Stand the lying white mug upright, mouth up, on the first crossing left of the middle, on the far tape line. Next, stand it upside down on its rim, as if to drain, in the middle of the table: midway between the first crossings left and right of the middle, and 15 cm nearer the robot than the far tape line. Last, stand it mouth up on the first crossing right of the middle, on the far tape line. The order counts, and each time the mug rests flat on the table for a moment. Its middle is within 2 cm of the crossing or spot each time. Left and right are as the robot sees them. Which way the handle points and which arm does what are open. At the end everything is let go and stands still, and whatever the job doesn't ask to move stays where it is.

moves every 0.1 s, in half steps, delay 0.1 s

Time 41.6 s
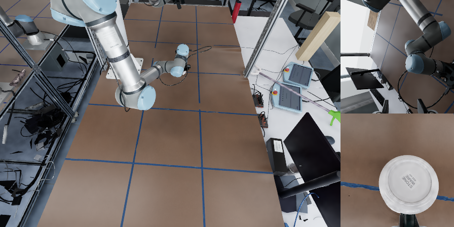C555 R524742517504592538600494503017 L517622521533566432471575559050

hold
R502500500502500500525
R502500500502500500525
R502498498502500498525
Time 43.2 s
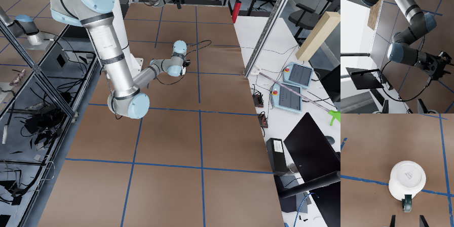C555 R519719505510587549599486505042 L517622521533566432471575559050

R458384433532494478494
R457384431532494478494
R457382431534492478490
R454372423535492476500
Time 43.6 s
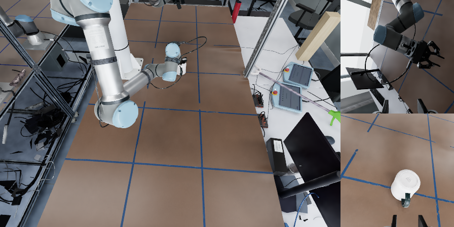C555 R513704496516577561597476505035 L517622521533566432471575559050

R455378427534492478500
R458388433532494480500
R470418451522496485500
R480446468515498490500
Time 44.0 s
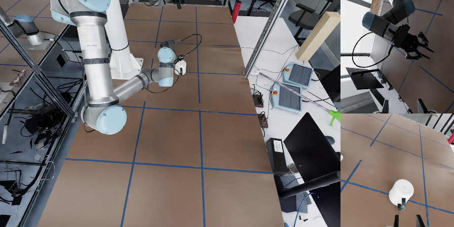C555 R508690487521566572594466504031 L517622521533566432471575559050

R490470481507498495500
R495484491
R498492496
R500496498
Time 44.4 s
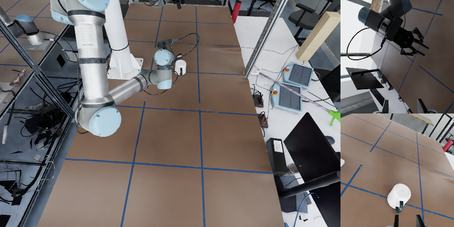C555 R507686485522564574593464504031 L517622521533566432471575559050

hold
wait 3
L500502498502500500500
L503508496504502498500
L509520489509506495500
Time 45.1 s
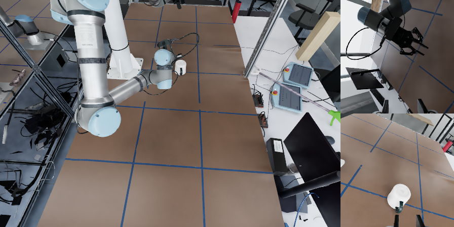C555 R507686485522563574593464504031 L517622521533566433471575559050

L514534482515510492500
L519550476521516489500
L524566469526520485500
L530582464532526482500
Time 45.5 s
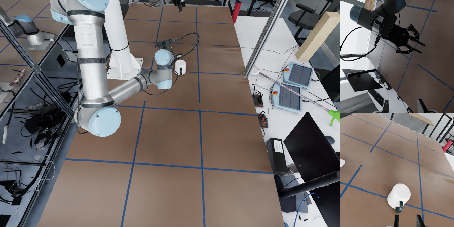C555 R507686485522564574593464504031 L518625519532569435475572564050

L533596460536530482500
L535608457542534479500
L537620457546540478500
L537630455550546478500
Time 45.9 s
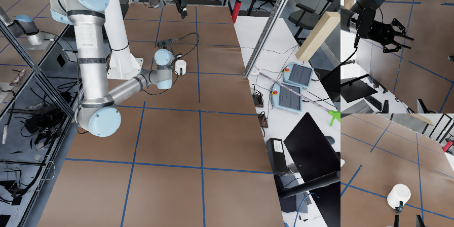C555 R507686485522564574593464504031 L523638514531576443491562578050

L537638457552550480500
L533646460554556479500
L530652462556560481500
L526656465559564485500
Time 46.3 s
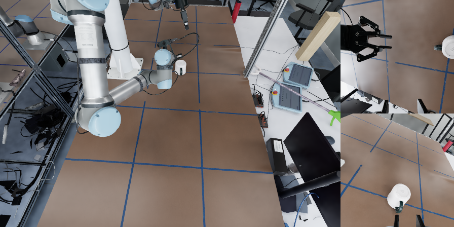C555 R507686485522564574593464504031 L528655510527585455514542589050

L522660469559568487500
L517660474559572489500
L512660480560574493500
L506658485558576497500
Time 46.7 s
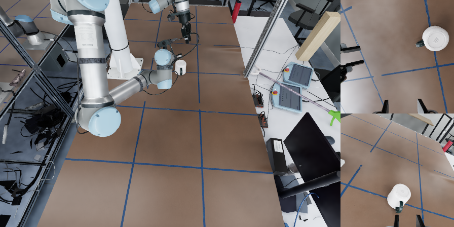C555 R507686485522564574593464504031 L531674506522593471542518589050

L501654492556578499500
L496648497555578503500
L490642501551578508500
L485634506550578510500
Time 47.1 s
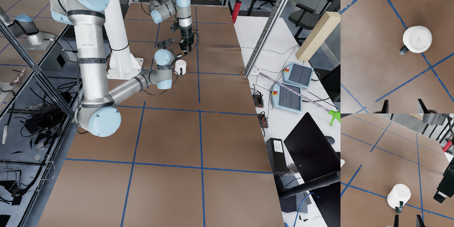C555 R507686485522564574593464504031 L531693505515598488568498573050

L481628510546576515500
L478618515544574517500
L476610517540570517500
L474600519537566520500
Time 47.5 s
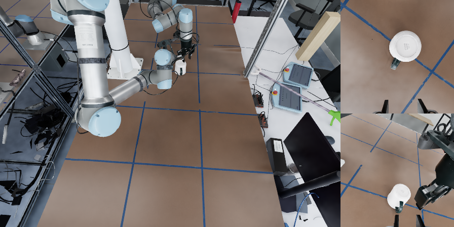C555 R507686485522564574593464504031 L529708507508600504588491547050

L474588519533560520500
L474578521531556520500
L476568519526550519500
L476558517522544517500
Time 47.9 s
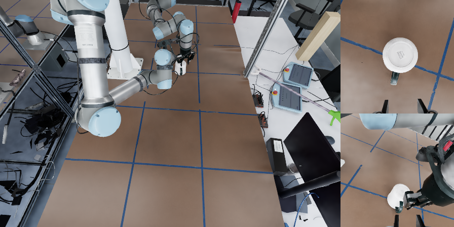C555 R507686485522564574593464504031 L527719510503599517597494523050

L480546515518536516500
L483536512514528512500
L487526508509520509500
L490516503507512507500
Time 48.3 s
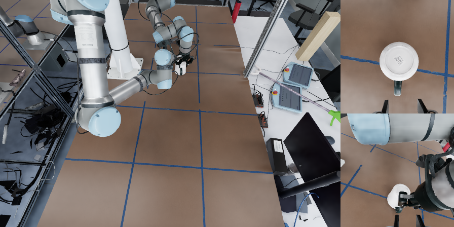C555 R507686485522564574593464504031 L525724512500597524600499508050

L492508501502508504500
L496504498
L496502497
L496500497
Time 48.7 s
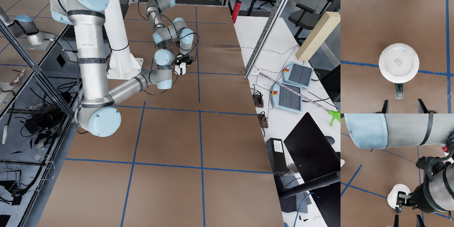C555 R507686485522564574593464504031 L524725513499597525600500505050

L498500496
hold
hold
hold
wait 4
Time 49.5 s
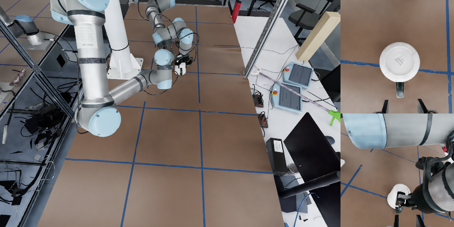C555 R507686485522564574593464504031 L524726512499597525600500504050

L499512506
L497522512
L498526514
L496536519502498500500
L496542521
L496546521
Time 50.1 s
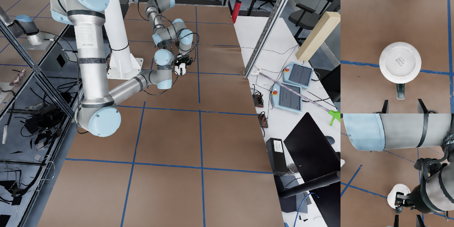C555 R507686485522564574593464504031 L523728513499597525600500505050

L498544518
L498544518
L500546518
L500548518
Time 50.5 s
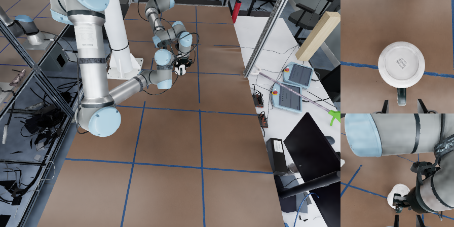C555 R507686485522564574593464504031 L523733514499597525600500505050

L500544516
L500542514
L498542514
L498536514
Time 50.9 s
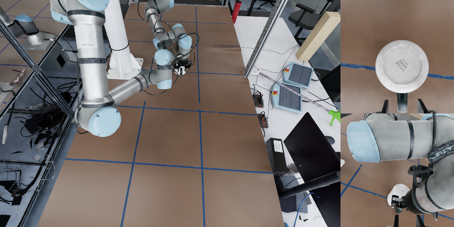C555 R507686485522564574593464504031 L523738516499597525600500505050

L499534512
L499524510500500502460
L499518508500500502460
L499512508500500502460
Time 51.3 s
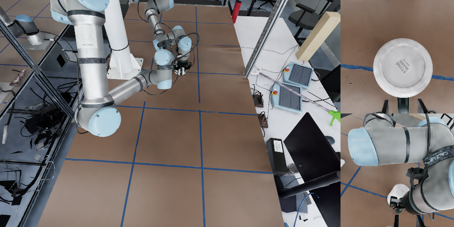C555 R507686485522564574593464504031 L523741517499597525600500505050

L501508506
L501506506500500500463
L501504506500500500478
L501504506500500500483
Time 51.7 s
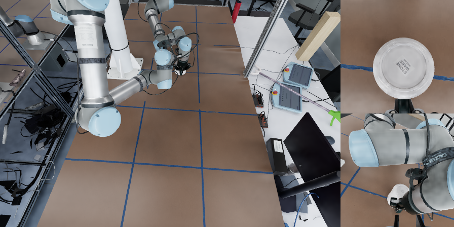C555 R507686485522564574593464504031 L523742517498597525600501505016

L501504506502500500483
L501504506502500500483
L501504506
L501504506
L501502506
L501502506
L501478506500500498490
L501452506498500498490
L498428500481502494490
L497408490467504490490
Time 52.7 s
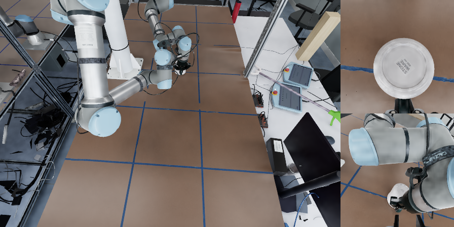C555 R507686485522564574593464504031 L522739517499597524600500505017

L497406488452506488490
L492408485444508485490
L492410485440510483490
L490412483438510483490
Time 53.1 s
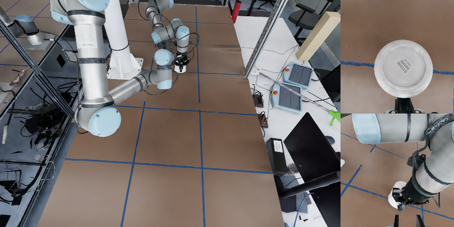C555 R507686485522564574593464504031 L522729515504600504600496502016

L490414483438510483490
L490414483438510483490
L490414483438510483490
L490414483436510484490
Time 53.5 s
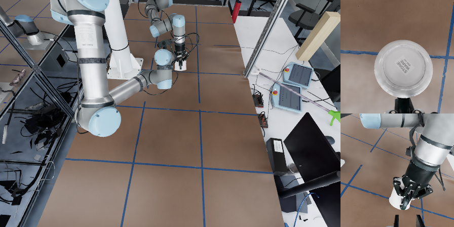C555 R507686485522564574593464504031 L520719513510597478599489500016

L490414483435510482490
L490412483435510482490
L490412483435510482490
L488412483435510482490
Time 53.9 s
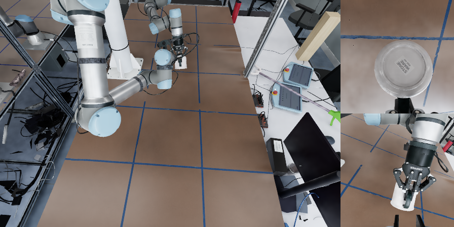C555 R507686485522564574593464504031 L519710511516587453598482499016

L486412484436510484490
L486414484436510484490
L484414484436510484490
L484414484436510484490
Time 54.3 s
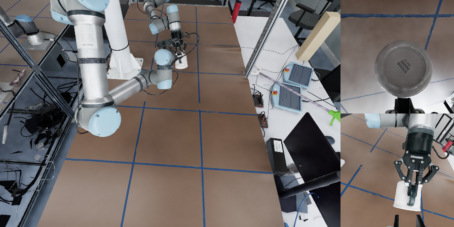C555 R507686485522564574593464504031 L518701509518572433597476501016

L486416486438510483490
L486416486438510483490
L486416488438510483490
L486416488438510483490
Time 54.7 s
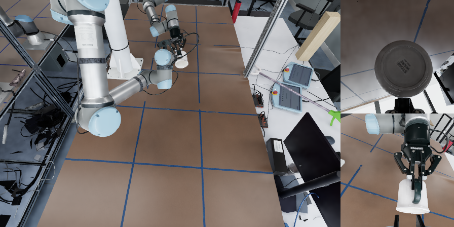C555 R507686485522564574593464504031 L516690507519548414595469504016

L487424490444508485490
L489434491450508488490
L491450491463506490490
L493466493475504495490
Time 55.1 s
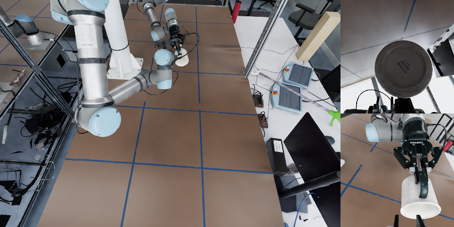C555 R507686485522564574593464504031 L515683506518528406593465508016

L495478495486502498490
L498486496494500499490
L500490496
L500492498
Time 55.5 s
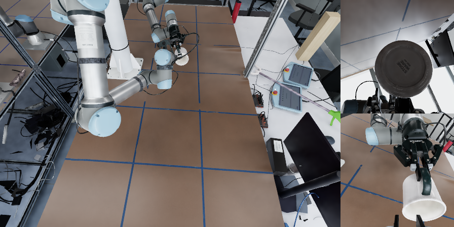C555 R507686485522564574593464504031 L514680505518521404593464509016

L500494498
L500494498
L500496498
hold
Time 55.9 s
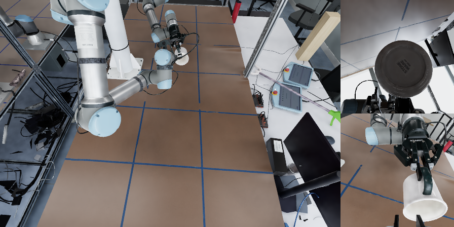C555 R507686485522564574593464504031 L514679505518520404593464510016

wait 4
L495490493496498500490
L490478483494496501490
L486462469492496501490
L481450456492496501490
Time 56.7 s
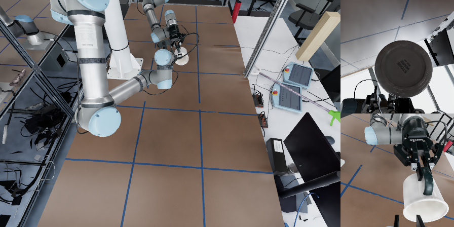C555 R507686485522564574593464504031 L514678504519519404593464511016

L479446446494496501490
L481442440
L483450446
L486458453
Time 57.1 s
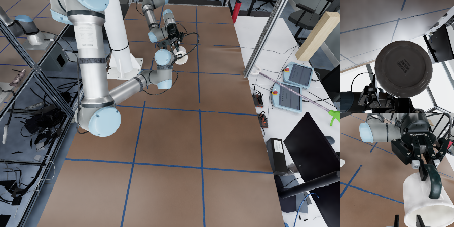C555 R507686485522564574593464504031 L511671497520517404593465513016

L490468465
L491476473
L494484483
L497490488
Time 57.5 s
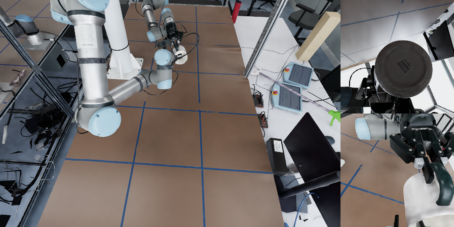C555 R507686485522564574593464504031 L510668493520517404593465514016

L497494494
L500496498
hold
hold
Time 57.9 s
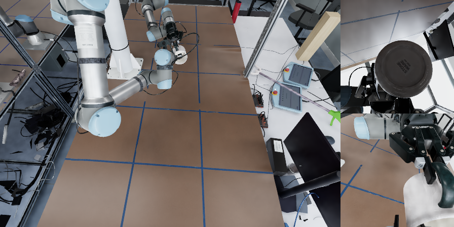C555 R507686485522564574593464504031 L510667493521517404593465514016

hold
R500500498500500500468
R500498498500500500468
R500498498500500500468
hold
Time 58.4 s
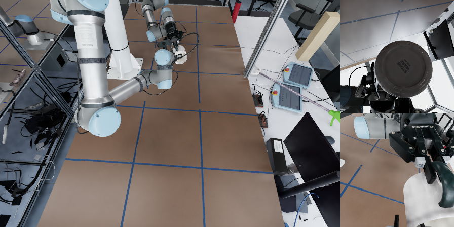C555 R507686485522564574593464504022 L510667493521517404593465514016

R500498500500500500478
R500500500500500500488
R500500500500500500488
R500500500500500500488
L498500500500500500534
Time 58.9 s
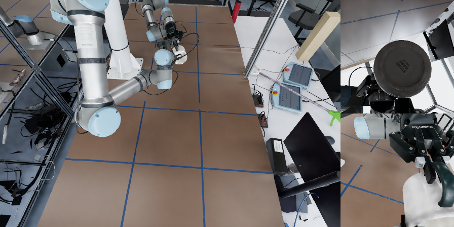C555 R507686485522564574593464504012 L510667493521517404593465514017

L498500500500500500534
L498498502500500500534
L498498502500500500534
R500500500500500500490 L498500504500500502525
